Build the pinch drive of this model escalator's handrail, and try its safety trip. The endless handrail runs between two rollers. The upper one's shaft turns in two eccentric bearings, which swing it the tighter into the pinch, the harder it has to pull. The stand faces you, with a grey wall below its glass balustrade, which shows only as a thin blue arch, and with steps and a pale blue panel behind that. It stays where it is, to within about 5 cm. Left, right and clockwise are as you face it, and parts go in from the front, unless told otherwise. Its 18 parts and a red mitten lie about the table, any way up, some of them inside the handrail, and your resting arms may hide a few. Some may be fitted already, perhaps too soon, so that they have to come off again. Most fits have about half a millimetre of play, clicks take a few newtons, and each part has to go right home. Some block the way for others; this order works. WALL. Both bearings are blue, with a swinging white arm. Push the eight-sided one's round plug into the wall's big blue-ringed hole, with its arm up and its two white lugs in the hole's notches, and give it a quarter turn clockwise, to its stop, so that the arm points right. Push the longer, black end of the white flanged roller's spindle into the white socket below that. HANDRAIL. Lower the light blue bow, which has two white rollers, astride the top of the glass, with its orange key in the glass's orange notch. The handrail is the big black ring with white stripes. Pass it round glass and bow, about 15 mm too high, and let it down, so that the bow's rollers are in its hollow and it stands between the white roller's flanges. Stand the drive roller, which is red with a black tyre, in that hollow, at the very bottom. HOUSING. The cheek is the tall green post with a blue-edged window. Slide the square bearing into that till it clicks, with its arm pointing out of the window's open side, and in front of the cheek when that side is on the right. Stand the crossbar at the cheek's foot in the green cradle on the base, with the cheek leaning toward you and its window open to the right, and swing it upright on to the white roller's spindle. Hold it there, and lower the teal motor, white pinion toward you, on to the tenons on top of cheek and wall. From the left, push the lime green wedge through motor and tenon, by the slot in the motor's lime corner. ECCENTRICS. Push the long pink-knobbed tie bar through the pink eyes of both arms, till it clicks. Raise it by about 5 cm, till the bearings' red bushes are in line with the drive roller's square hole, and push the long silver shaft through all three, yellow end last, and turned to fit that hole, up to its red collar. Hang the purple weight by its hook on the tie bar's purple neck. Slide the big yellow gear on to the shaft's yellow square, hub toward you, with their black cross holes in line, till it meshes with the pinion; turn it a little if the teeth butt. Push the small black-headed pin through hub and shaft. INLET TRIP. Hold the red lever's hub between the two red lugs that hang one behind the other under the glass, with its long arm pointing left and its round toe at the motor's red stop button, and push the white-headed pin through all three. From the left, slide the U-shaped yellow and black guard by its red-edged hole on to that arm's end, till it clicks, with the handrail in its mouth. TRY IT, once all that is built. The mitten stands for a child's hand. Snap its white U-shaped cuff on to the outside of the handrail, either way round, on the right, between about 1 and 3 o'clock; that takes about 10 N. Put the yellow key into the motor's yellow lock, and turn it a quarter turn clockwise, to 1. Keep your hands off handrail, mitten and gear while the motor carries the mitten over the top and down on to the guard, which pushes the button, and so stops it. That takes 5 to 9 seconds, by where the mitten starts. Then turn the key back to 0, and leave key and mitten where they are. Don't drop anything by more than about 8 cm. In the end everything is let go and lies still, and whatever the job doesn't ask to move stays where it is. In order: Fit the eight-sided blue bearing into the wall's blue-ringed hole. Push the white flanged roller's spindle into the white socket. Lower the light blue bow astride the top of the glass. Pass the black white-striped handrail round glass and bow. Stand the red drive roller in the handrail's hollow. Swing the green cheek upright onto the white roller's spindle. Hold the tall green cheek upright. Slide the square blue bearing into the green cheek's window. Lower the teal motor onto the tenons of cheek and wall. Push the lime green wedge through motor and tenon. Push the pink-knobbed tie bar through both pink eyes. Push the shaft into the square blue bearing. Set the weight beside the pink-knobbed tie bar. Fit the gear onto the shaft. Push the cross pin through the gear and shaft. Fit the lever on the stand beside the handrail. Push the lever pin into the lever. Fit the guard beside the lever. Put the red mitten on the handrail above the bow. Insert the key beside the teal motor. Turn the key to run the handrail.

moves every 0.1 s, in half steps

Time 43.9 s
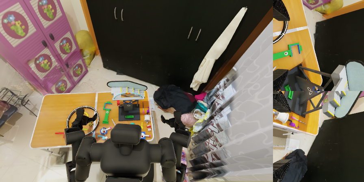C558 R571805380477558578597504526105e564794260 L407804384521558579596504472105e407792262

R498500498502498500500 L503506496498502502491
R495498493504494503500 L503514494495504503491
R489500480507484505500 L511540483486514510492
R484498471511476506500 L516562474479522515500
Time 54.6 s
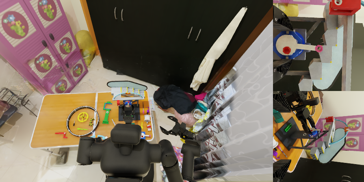C558 R557801362427527563565500576105e575778241 L485827411495487599600499505066e428799306

L496506497e490496515
L499500506
L498500510
L497502510
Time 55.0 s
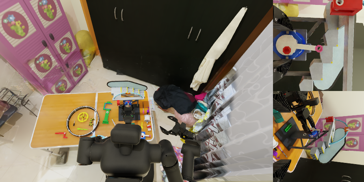C558 R557801362427527563565500576105e575778241 L485828412496487599600500504066e428798308

L497500504
L498502502
hold
hold
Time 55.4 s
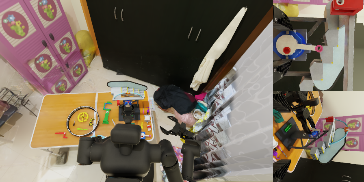C558 R557801362427527563565500576105e575778241 L484828412496487599600500504066e428798308

hold
hold
L499500506
L498500510
L499498508
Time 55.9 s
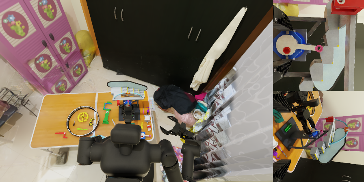C558 R557801362427527563565500576105e575778241 L484828413496487599600500504066e428798309

L499500508
L498500512
L498500510e499494518
L499500506e498494516
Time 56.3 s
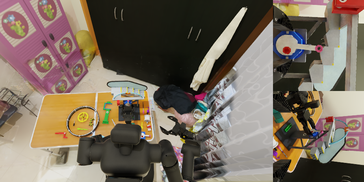C558 R557801362427527563565500576105e575778241 L484828415495487599600499505066e429797311

hold
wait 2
L500500502
L499500504
L499500508
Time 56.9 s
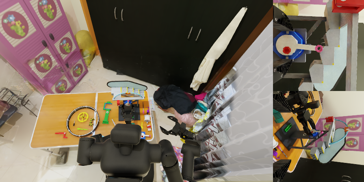C558 R557801362427527563565500576105e575778241 L484828415496487599600500504066e429797312

L500500510
L500500510
L500500510
L501500508e500494516
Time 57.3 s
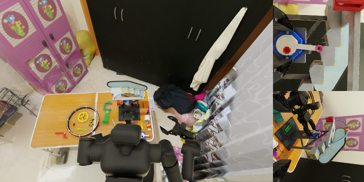C558 R557801362427527563565500576105e575778241 L484828417495487599600499504066e429797313

L499498508e499494518
L501498506
L499498506
L499498506
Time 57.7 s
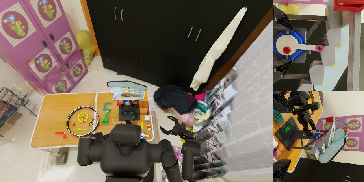C558 R557801362427527563565500576105e575778241 L484828417496487599600499504066e429796314

L499498506
L499498506
L499498506
L499498506
L499498506
L499498506
L499498506
L499498506
L499498506
L499498506
L499500506500500512490
L499500504499500522490
L499500504497500530490
L499500504498500536490
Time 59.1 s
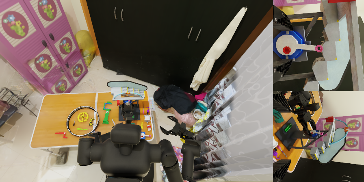C558 R557801362427527563565500576105e575778241 L484828417498487599599516505066e425795315

L499498504498500536490
L499498504498500536490
L499500504498500536490
L497498504498500538490
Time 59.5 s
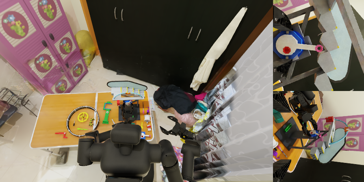C558 R557801362427527563565500576105e575778241 L484828417501488599591542504066e419794317

L497498504498500538490
L497498504498500536490
L497498504498500536490
L497498504498500536490
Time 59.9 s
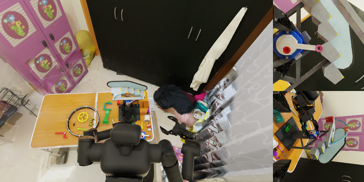C558 R557801362427527563565500576105e575778241 L484828417504490599578562504066e416792319

L497498504498500536490
L497498504498500536490e493496503
L497498504498500536490e495498503
L497498504498498536490
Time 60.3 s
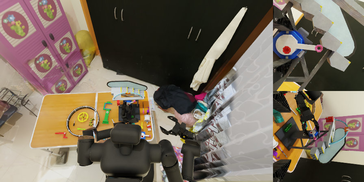C558 R557801362427527563565500576105e575778241 L484828417507493600556583503066e414791321

L497496504498500536490
L499496504498500536490
L497496504498500536490
L499496504498500536490
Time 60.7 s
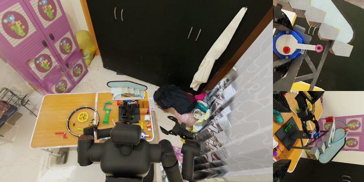C558 R557801362427527563565500576105e575778241 L484828417508496600532595501066e415789325

L499496504498500536490
L499496504500500536490
L499496504500500536490
L499496504500500538490
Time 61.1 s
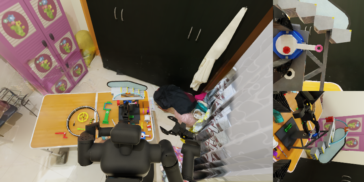C558 R557801362427527563565500576105e575778241 L484828417509499600509600500066e417787329

L499494504499500532490
L499494504500500524490
L499496504500500512490e508500503
L497496504e503504494
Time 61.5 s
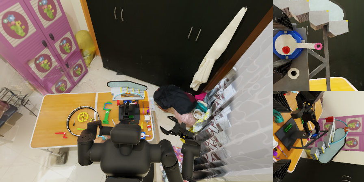C558 R557801362427527563565500576105e575778241 L484828418510502600491600499068e419785332

L498496502
L498496502
L498496502
L498496502
L498496502
L498496502
L498496502
L498496502
L498496502
L498496502
L498496502
L498498502502500500524
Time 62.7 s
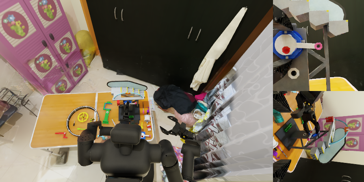C558 R557801362427527563565500576105e575778241 L484828418509502600492600499068e419786332

L500500500500500500524
L500502500500500500521
L505512495496502499509
L507516493
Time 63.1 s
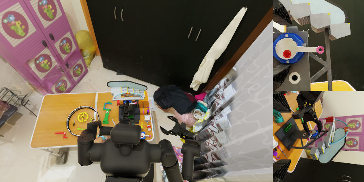C558 R557801362427527563565500576105e575778241 L484826419508499600491600501091e419786332

L507516493494502499500
L507518493494502499500
L507518493494502499500
L505512495
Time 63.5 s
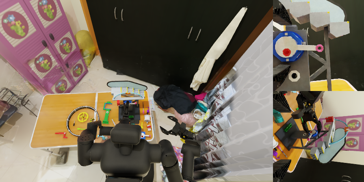C558 R557801362427527563565500576105e575778241 L484827418509501600491600500091e419786332

L503508496
L503504496
L502504498
hold
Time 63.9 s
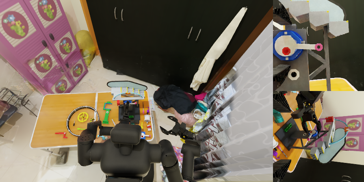C558 R557801362427527563565500576105e575778241 L484828418509502600491600499091e419786332

hold
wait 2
L499500492
L498500486
L497500465
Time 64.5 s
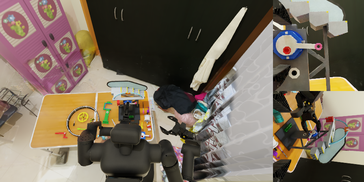C558 R557801362427527563565500576105e575778241 L484828416509502600491600499091e419786330

L493498450
L488504444497502495514
L484506445495502491514
L463512452487504480512
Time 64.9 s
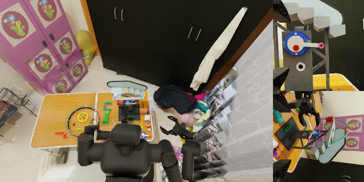C558 R557801362427527563565500576105e575778241 L482829404511505599497600496102e411787325

L450518458479508468505
L429516459474508462500
L426512454470510455500
L417502451467512452500
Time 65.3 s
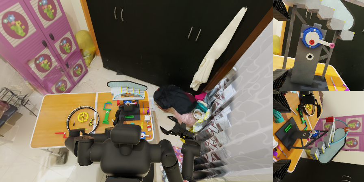C558 R557801362427527563565500576105e575778241 L468833395523521595525593474105e388779315

L413492450465512452500e366404425
L414478452469510453500e386392424
L417472451469510453500
L418462455470510455500
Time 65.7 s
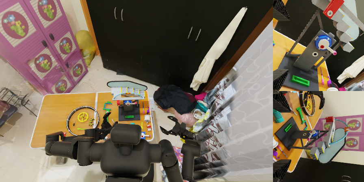C558 R557801362427527563565500576105e575778241 L453829384542532585552568449105e365756302

L418456457472510459500
L416448455470510459500
L414440456468510457500
L414430456470510457500
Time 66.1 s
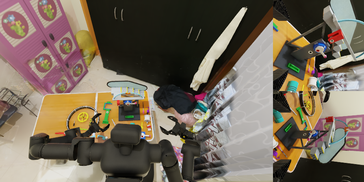C558 R557801362427527563565500576105e575778241 L437817373560534572564533431105e357733293

L416426455472510459500
L427434460475508466500
L438442468478506470500
L463462478487504482500
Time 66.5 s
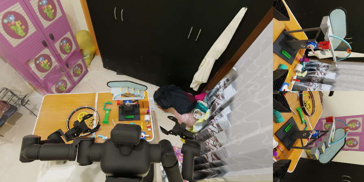C558 R557801362427527563565500576105e575778241 L424803366573528562564503424105e357720288

L477482488493502493500
L493492495
L496498499
hold
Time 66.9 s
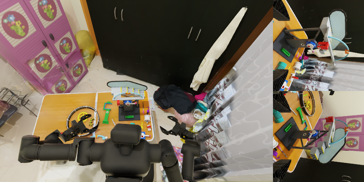C558 R557801362427527563565500576105e575778241 L422802365574528561564500423105e357718288

hold
R499500504500502502500e498502502
R500506514499508504500e495504503
R500514528497514508500e493510507
R500524540494520511500e490514511
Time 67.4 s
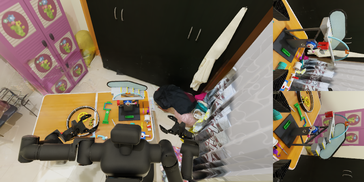C558 R557803366431525568571503571105e574779241 L422802365574528561564500423105e357718288

R498532550492524515500e486518514
R495544556489528517500e483522518
R493554558485532516500e479522519
R488566555481532515500e477524519
